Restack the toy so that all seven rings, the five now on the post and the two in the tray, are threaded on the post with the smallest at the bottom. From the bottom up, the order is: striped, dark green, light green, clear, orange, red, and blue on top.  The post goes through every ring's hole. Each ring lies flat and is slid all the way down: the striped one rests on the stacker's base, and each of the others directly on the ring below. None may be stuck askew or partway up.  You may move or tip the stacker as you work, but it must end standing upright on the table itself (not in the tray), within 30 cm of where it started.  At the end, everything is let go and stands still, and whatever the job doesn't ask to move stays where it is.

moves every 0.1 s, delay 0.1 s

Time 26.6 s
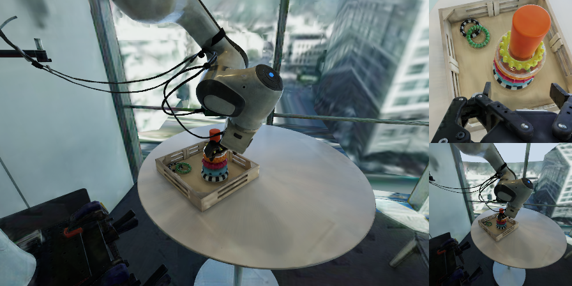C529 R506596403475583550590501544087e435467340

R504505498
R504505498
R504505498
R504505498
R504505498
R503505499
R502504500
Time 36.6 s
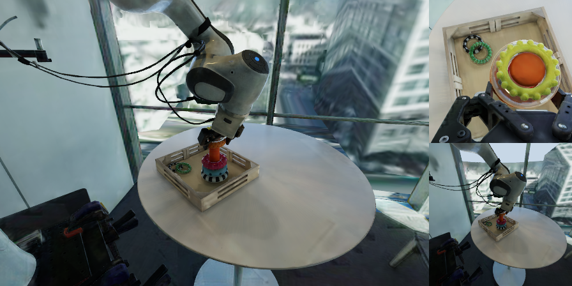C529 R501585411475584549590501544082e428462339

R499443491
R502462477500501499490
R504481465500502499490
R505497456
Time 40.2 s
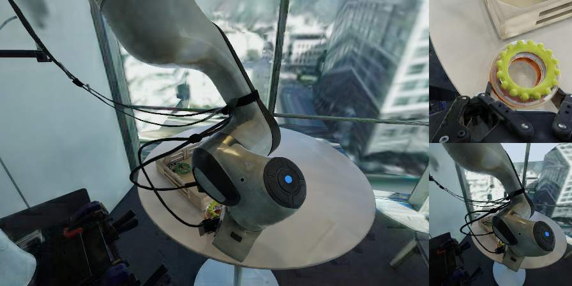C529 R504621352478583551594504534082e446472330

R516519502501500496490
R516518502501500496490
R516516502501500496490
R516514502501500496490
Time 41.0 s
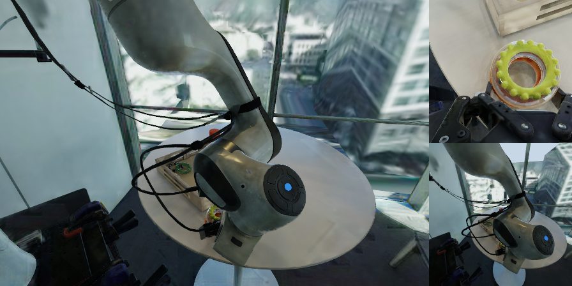C529 R505624352478583551594504534082e448474330

R515511502501500496505
R515511502501500496500
R514511502500500496500
R514511502500500496500
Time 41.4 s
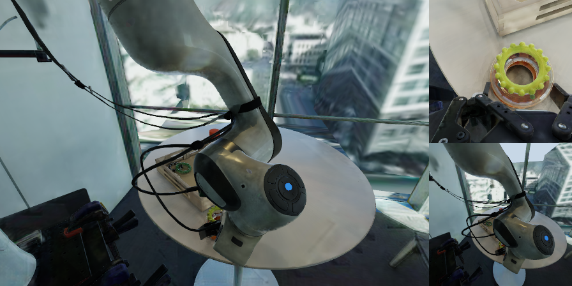C529 R506624352479583551594503534087e448474330

R512511501500500497500
R511510501500500497500
R511509501500500497500
R510509501500500497500
R510509501
R510509501
R510509501
R510509501
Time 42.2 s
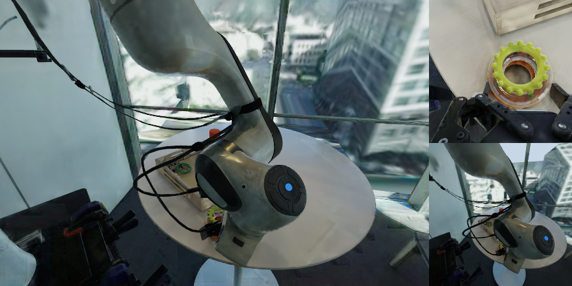C529 R506625352480584551594502534087e448475330

R509508500
R507506500
R506504500
R506504500
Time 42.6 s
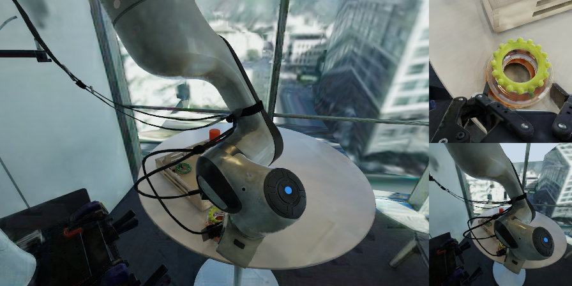C529 R507626352480584551594501534088e449475330

R506504500
R506504500
R506504500
R506504500
R506504500
R506504500
R506504500
R506504500
R511498488
R515491475
R522474475500498499500
R522458478500495500500
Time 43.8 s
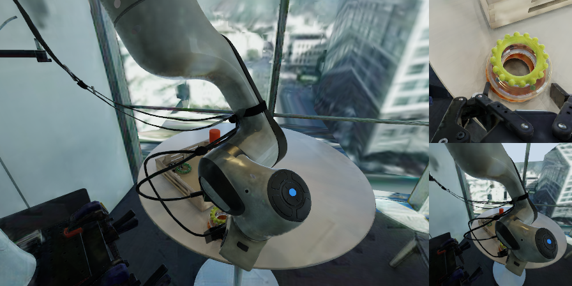C529 R511625348483584551594499533087e449475329

R517445506501491502500
R512438531501490503500
R505442554500490504500
R499449566499490504500
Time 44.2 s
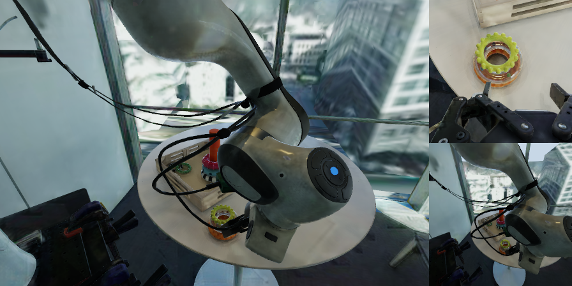C529 R520611352480584551591496541087e447473328

R492463573499490505500
R488474573498490505500
R484488571498490505500
R483498569498490505500
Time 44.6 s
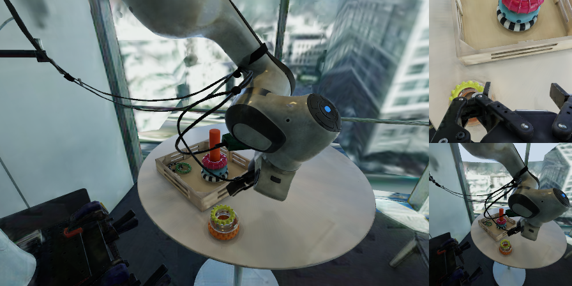C529 R521602377475583550586495550087e444472334

R479511563497490505500
R477521558497490505500
R477525545496492504500
R478525534496493503500
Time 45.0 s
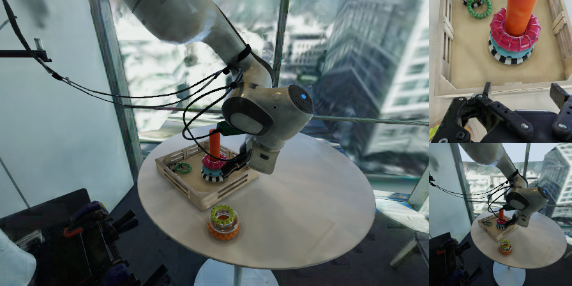C529 R515606398469582548581497559087e445476341

R486517517496496502500
R493508506497498502500
R497500499497500502500
R499496496497500502500
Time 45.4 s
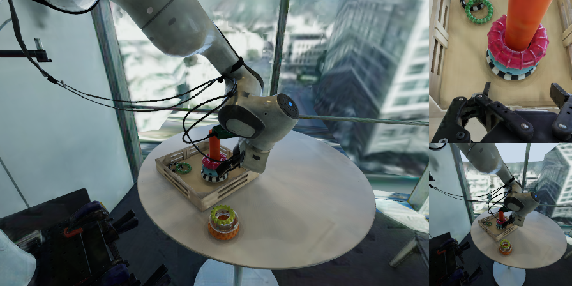C529 R512611403466582546579498562087e446480345

R497495496497500502500
R496496495497500502500
R495497495497500502500
R495497495497500502500
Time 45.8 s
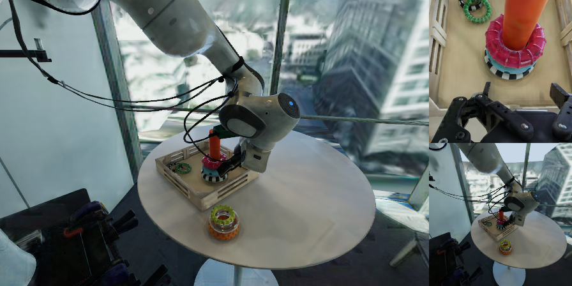C529 R513611403467582546579497562087e446481345

R495497495497500502500
R495497495497500502500
R495497495497500502500
R495497495497500502500
R495497496
R495496497
R495496498
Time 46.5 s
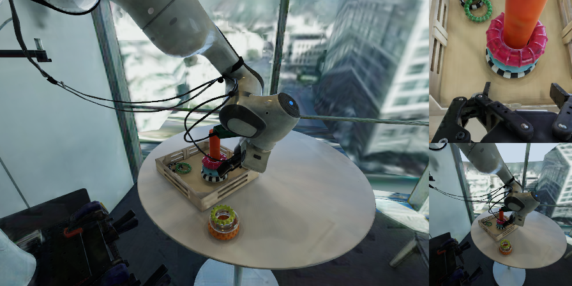C529 R513611402467583545579499561087e446481345

R495496498
R490505504
R486513509
R485517511
R484519513
R487517514
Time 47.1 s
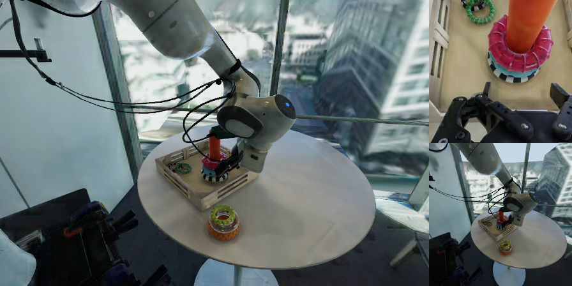C529 R509614405464583543578501563087e446482347

R490514514
R492512513
R495508509
R496506508
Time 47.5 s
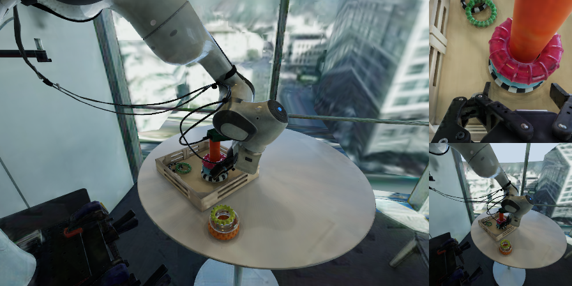C529 R507618408464583542577501563087e446483348

R496505508
R495504510
R493505511
R493505510
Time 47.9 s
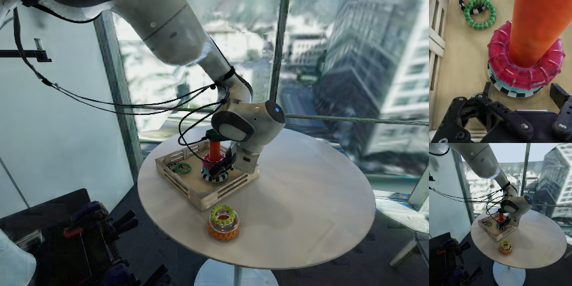C529 R506618409464583543577501563087e446484349

R495505507
R496504505
R498503503
R498503502
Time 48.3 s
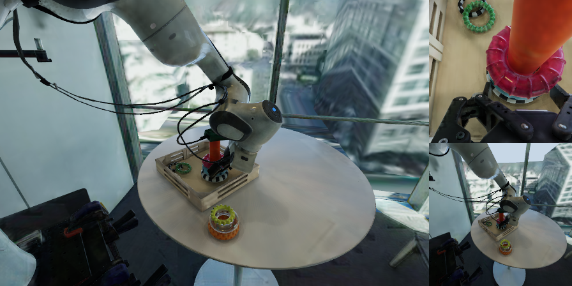C529 R505618411464583542577501563087e446484350

R498503502
R498503502
R498503502
R498503502
R498502501
R498501501
hold
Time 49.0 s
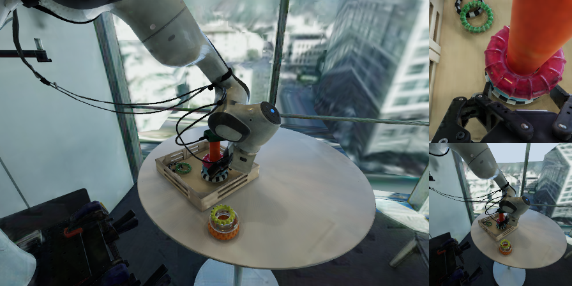C529 R505619411465583543579501562087e446484350

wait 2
R497499502
R495499505
R495499504
R495499505
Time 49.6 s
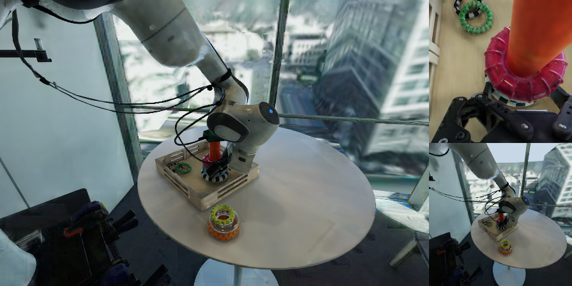C529 R504620412465583544579501561087e445484350

R495498505
R495498503
R496498502
R497498500
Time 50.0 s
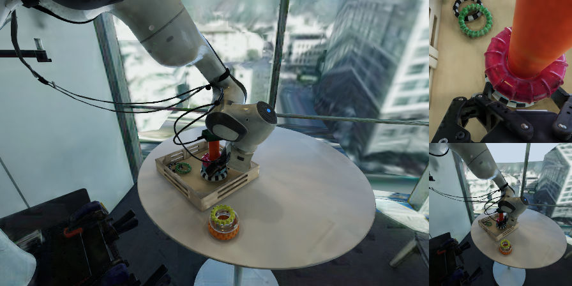C529 R503620414465583544579500562087e445484351

R498498499
R498498498
R499498498
R500498497500500500474
R500498497500500500474
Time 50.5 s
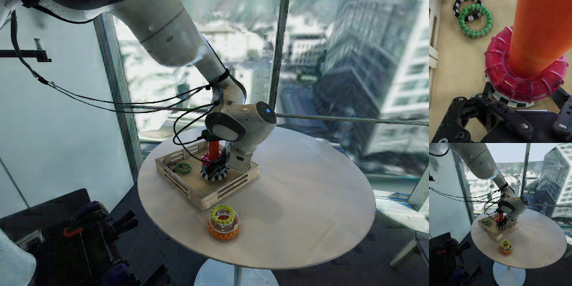C529 R503620414466583544579500562087e445484351

R500498497500500500475
R500498497500500500475
R500498497500500500475
R500498497
R500498497
R500498497
R500498498
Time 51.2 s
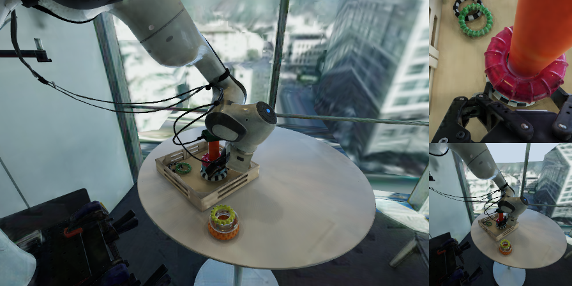C529 R503620413466583544579500561086e445484351

R500498499
R500498500
R500498501
R500498501
hold
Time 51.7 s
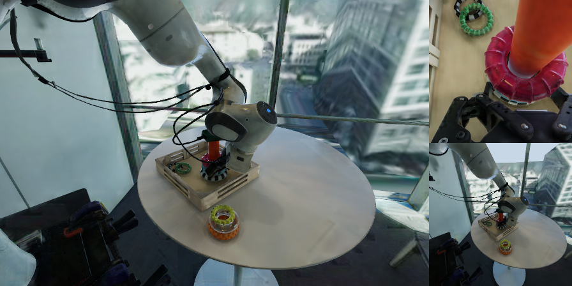C529 R503619413466583544579500561086e445483350

hold
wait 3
R494489497
R490477494
R490461494
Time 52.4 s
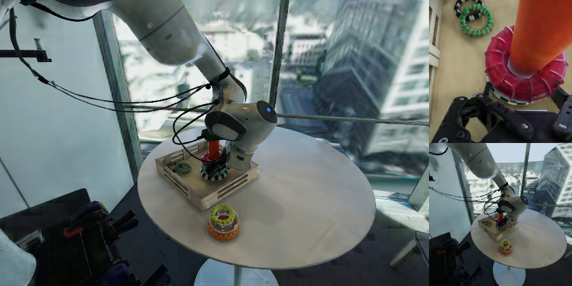C529 R503618412466583544579500561086e444481349

R491449495
R493441496
R493439497
R494440497
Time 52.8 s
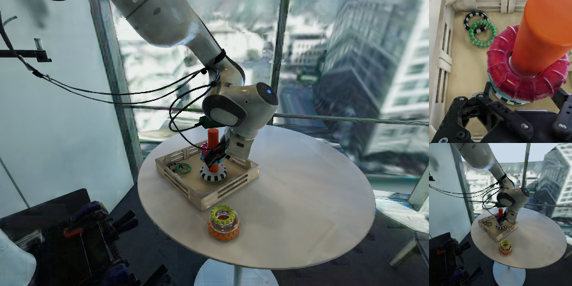C529 R503603412466583545578498563086e439473346

R494443497498501502490
R494444497498501502490
R495445497498501502490
R497445496498503502490
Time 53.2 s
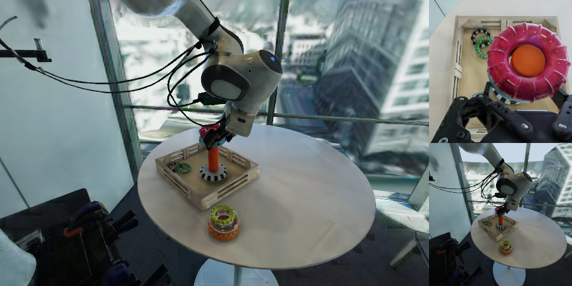C529 R502585412466583545578498563086e432466341

R500445494498504502490
R511460485498507502490
R521474477498509502490
R530487470498510502490
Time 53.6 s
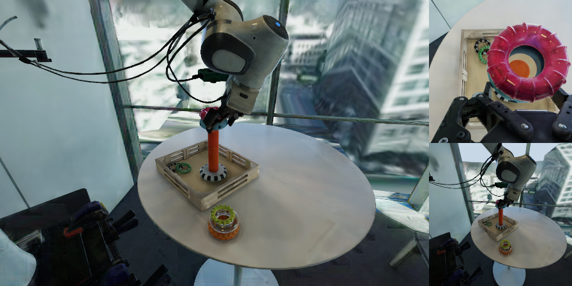C529 R505571409469583546580497559086e428461336

R523496476498507503490
R525503477499507503490
R529507479499508502490
R536510477499509502490
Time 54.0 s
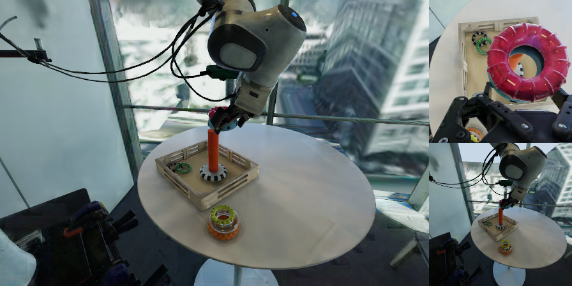C529 R512570400472583548585498553086e429460334

R531510484499508502490
R535513485500508502490
R538515486500509502490
R543518483501510502490
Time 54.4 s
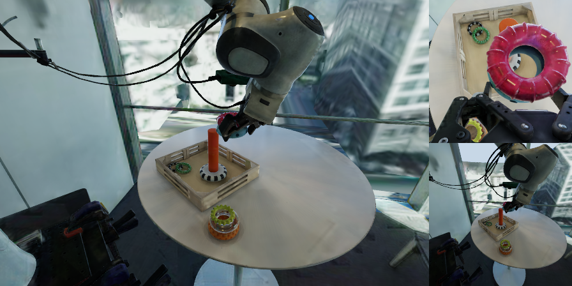C529 R517573392474584549588499548086e431461333

R538516488501508501490
R539518487501508501490
R540520486501508501490
R544522484501508500490
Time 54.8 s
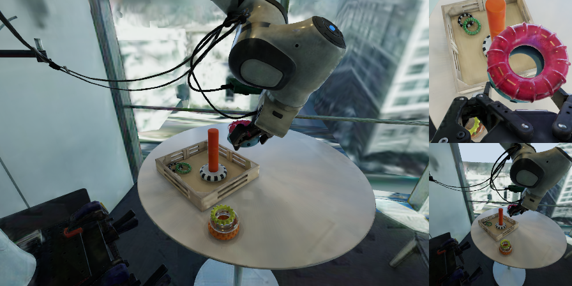C529 R526577384478583551592500539086e437465332

R538519488501507500490
R540521487501507500490
R541523486501508500490
R545526483500508499490
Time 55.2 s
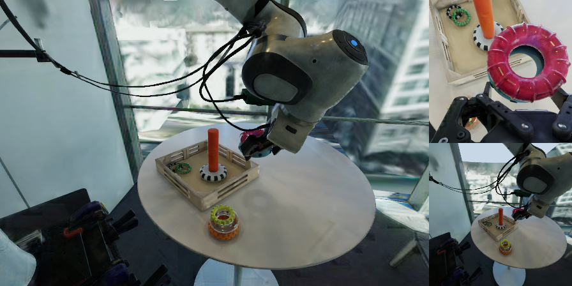C529 R534582378481583553595501532086e442469332

R538523488500507499490
R539525487500507499490
R541528487501508499490
R544531484501509499490
